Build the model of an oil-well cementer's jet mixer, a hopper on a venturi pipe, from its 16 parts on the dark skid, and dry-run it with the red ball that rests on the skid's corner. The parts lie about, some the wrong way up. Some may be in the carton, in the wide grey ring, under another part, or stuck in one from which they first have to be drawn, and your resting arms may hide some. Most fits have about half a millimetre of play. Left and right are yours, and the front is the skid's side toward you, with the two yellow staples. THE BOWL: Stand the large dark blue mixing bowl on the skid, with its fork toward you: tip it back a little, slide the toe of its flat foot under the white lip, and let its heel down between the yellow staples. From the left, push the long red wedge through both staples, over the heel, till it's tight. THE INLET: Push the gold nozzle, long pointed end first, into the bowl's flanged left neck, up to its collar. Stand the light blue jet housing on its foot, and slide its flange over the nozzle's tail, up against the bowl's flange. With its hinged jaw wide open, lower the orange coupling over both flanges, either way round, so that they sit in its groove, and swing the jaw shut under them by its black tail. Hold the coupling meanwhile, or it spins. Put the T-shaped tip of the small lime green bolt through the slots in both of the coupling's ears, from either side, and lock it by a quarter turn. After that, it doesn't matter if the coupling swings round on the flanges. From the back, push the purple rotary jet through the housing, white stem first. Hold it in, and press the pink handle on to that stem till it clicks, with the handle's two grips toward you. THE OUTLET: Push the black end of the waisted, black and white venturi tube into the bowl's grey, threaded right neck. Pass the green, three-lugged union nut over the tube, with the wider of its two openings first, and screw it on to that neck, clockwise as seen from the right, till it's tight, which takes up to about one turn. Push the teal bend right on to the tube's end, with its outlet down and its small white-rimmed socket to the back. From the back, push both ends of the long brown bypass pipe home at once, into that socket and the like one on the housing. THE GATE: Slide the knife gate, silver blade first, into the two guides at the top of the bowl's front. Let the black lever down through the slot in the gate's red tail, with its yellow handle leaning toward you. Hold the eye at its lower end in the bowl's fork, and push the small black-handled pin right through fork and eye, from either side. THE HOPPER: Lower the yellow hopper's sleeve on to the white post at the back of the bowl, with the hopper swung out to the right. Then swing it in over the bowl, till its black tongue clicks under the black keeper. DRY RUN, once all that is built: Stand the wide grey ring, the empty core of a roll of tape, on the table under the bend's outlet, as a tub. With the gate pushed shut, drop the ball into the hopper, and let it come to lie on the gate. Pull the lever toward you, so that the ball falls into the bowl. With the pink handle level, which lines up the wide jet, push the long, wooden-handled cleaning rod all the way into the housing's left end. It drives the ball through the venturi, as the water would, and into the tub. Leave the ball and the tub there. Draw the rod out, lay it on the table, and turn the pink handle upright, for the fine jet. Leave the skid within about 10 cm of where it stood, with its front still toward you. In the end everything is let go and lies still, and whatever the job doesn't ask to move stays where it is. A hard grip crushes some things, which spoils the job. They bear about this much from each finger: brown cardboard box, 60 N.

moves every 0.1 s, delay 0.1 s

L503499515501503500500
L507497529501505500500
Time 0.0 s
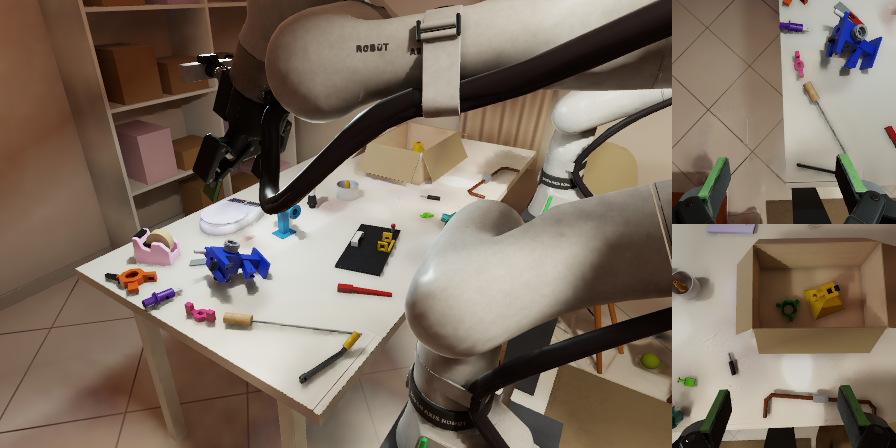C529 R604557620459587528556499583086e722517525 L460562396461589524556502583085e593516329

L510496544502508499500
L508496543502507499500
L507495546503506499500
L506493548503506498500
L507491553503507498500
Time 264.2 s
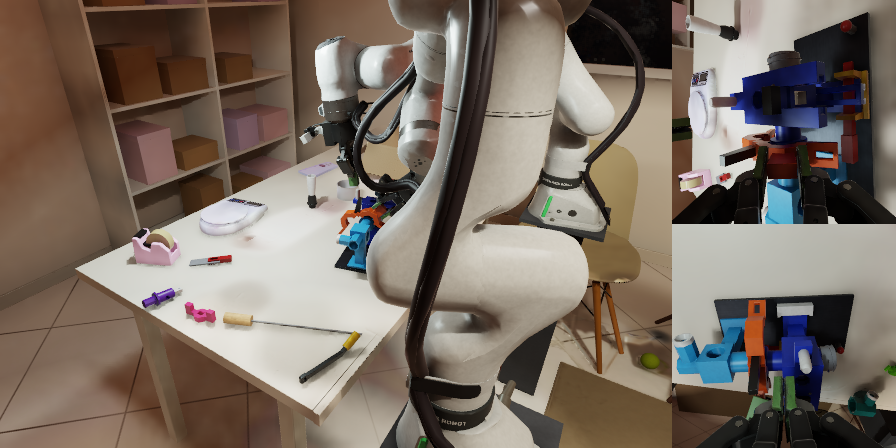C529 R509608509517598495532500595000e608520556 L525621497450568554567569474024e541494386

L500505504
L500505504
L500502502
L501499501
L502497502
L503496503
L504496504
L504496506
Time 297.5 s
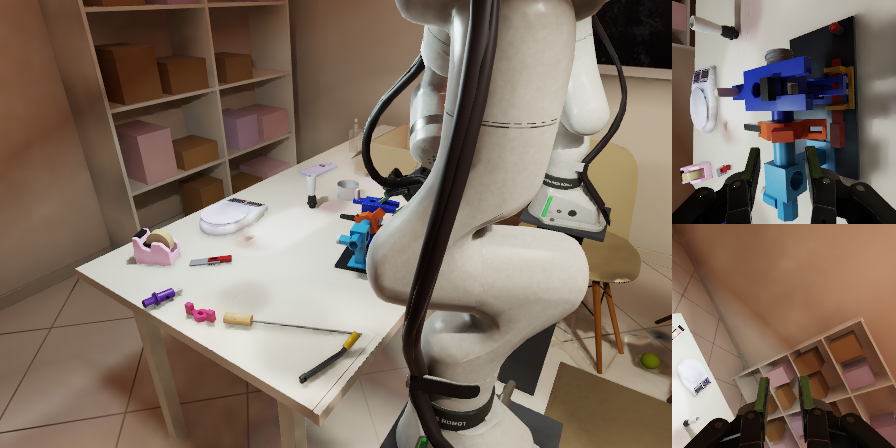C529 R548425484406524522491417554024e645495546 L530616492451569553568569474038e542491378

R471618462541511494500e519495496
R473600479534512495500e516496496
R463621503537516491500e526494494
R463603513530515492500e519495497
R452624543533520488500e529494496
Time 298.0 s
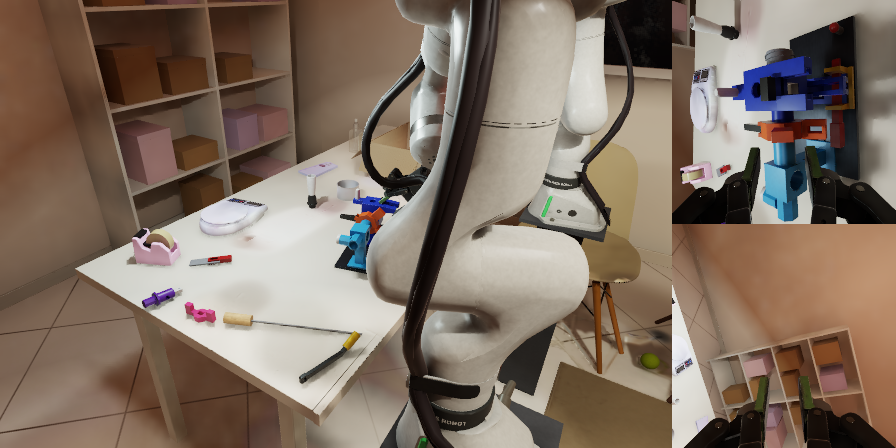C529 R546446471407521530489406532024e650493545 L530616492451569553568569474038e542491378

R456606545527518490500e521496497
R460590544523516491500e515497498
R457604575523522487500e524497496
R461595569519519488500e519498497
R465585562518517489500e515498498
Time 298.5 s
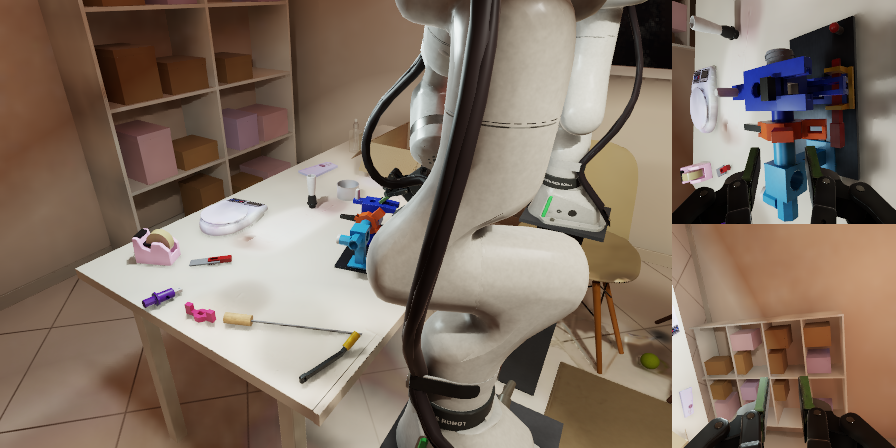C529 R541462475411520542486403519024e657492544 L530616492451569553568569474038e542491378

R466599598517523486500e525498497
R471590589514520486500e520498498
R472608636513529482500e533498496
R484615678508536480500e543499494
R503622718501543479500e554501492
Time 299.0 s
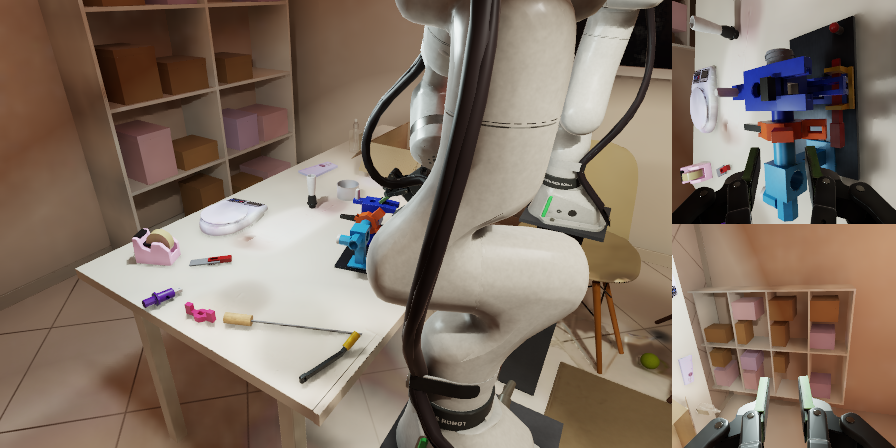C529 R533481495422526557479403515024e665491542 L530616492451569553568569474038e542491378

R530618742493547481500e562505490
R561611746485548485500e567509487
R590606734477548490500e571513485
R612605713471545495500e572518483
R626608687466542499500e571522482
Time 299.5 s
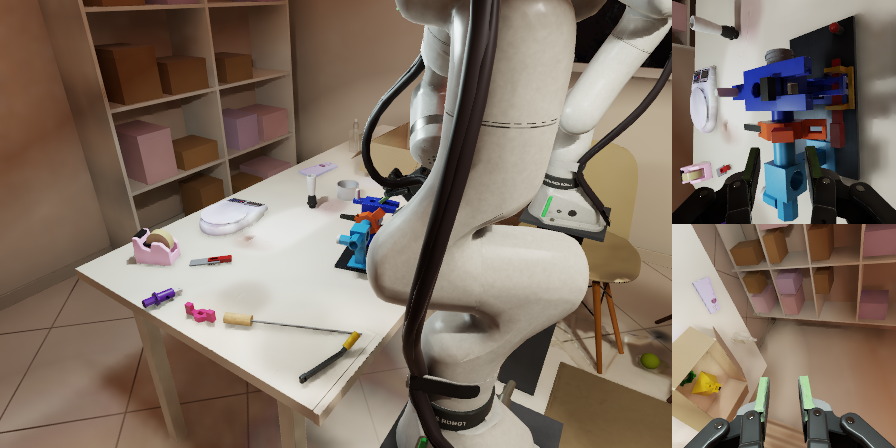C529 R539504560457546577482412543024e682493539 L530616492451569553568569474038e542491378

R631612660463539504500e568526482
R630617633461535507500e564529483
R624620607460531510500e559531484
R614623584459528512500e555533485
R602623563460524514500e550533487
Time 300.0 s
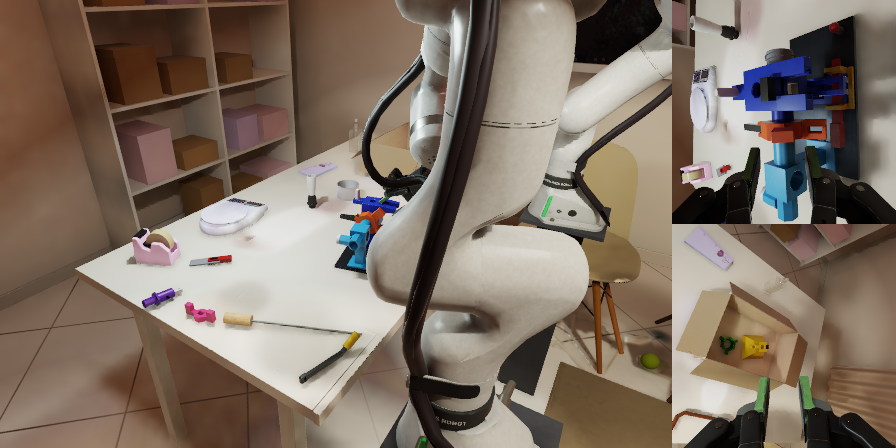C529 R573518605473570566520437575024e703501532 L530616492451569553568569474038e542491378

R589622546461521514500e545533489
R576619532463518513500e540531491
R564616521465515512500e534529493
R552612512467512510500e529525495
R543607506470509508500e524522498
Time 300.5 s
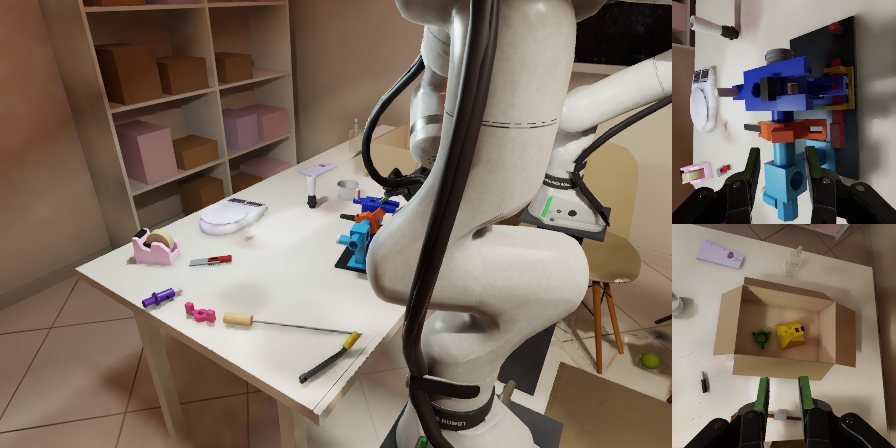C529 R594531619462580547549474583024e716512526 L530616492451569553568569474038e542491378

R535602501473507504500e520517501
R528597499477504500500e515511503
R522593497480502496500e511506506
R518590496482501494500
R517588497483501493500
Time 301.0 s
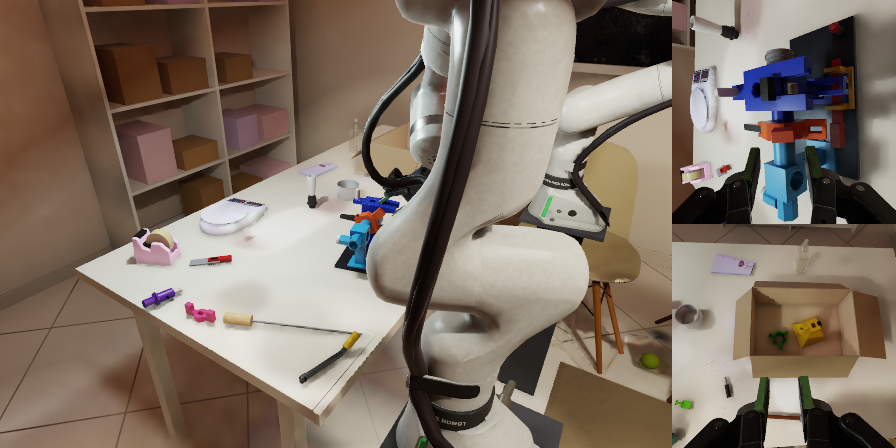C529 R600535621454579540556490583024e721518523 L530616492451569553568569474038e542491378

R517587497483501492500
R517587497483501492500
R517587497483501492500
R516582497484500492500
R513570496486500493500
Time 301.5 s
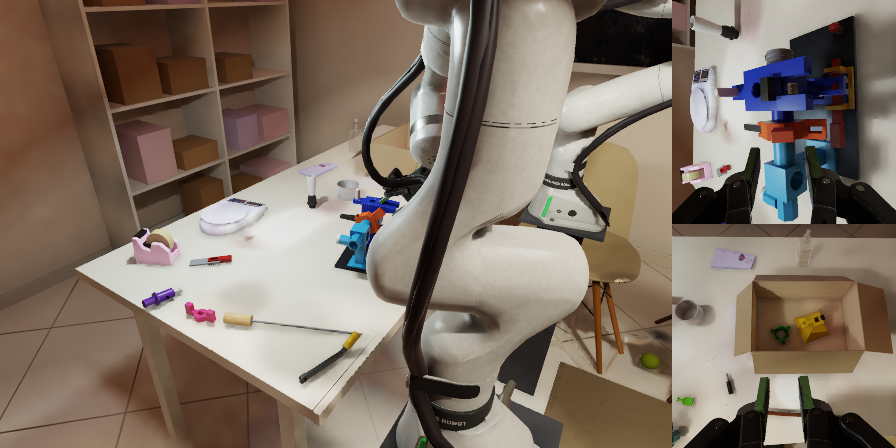C529 R602542622455581537556494582024e722518523 L530616492451569553568569474038e542491378

R508555494490499494500
R504540493493498495500
R501525493496498496500
R499512495498498498500
R499503498
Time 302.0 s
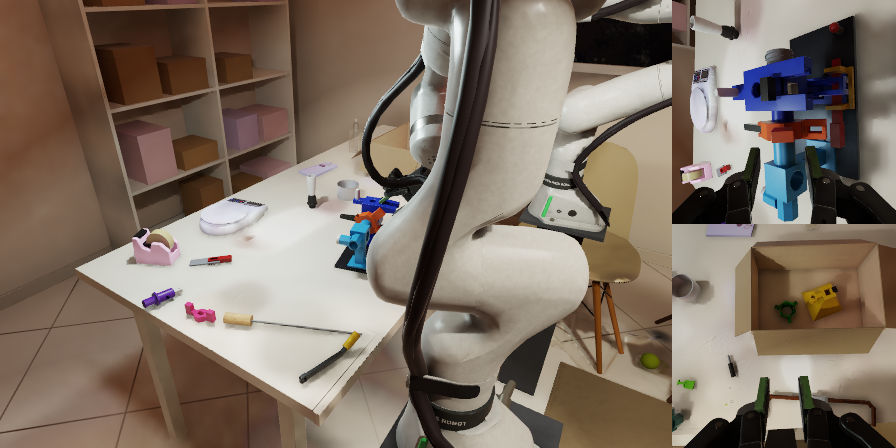C529 R605557621459587529556499583024e722518525 L530616492451569553568569474038e542491378

hold
R500498501
R501498501
R500498501
R500498501
R500498501
R500498501
R500498501
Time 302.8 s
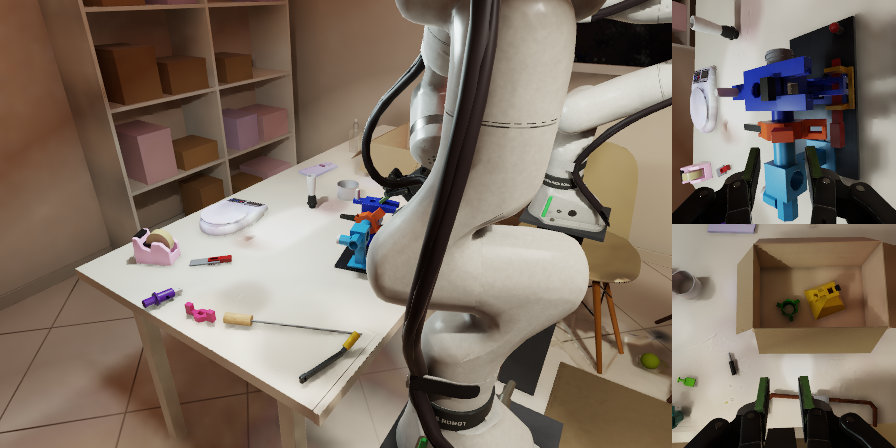C529 R604558620459587528556499583024e722517525 L530616492451569553568569474038e542491378

hold
hold
hold
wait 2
L508501514497502497492
L515501527494504494492
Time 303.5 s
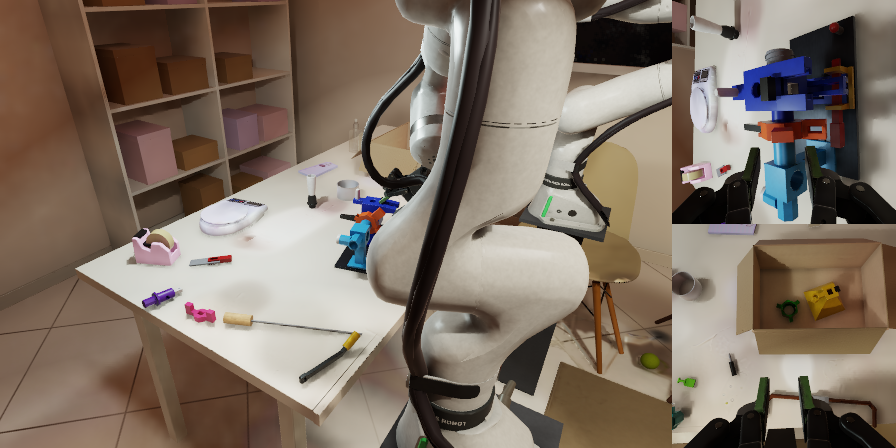C529 R604557620459587528556499583024e722517525 L530616492451569553568569474037e542491378

L522502539491506491493
L518504535491506492500
L518506539490506491500
L519508541489507490500
L523508546489509489500
